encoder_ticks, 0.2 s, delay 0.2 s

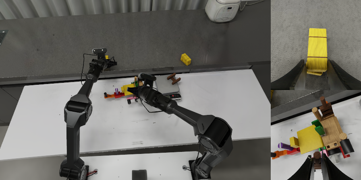R joints 45 97 -75 -32 36 76, 373 -19 179, 63 23 -74, -5 -94 -33, 9. L joints -12 131 -119 11 38 -19, 612 181 139, 71 -1 -71, -1 -100 0, 28. Camera -98 10 933, 53 -1 -85, -5 -100 -2
2554,3148,1193,1687,2458,2915,9,1908,3542,690,2176,2482,1830,28

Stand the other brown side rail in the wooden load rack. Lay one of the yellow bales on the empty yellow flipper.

2557,3150,1176,1518,2462,2873,0,1908,3542,690,2176,2482,1830,22
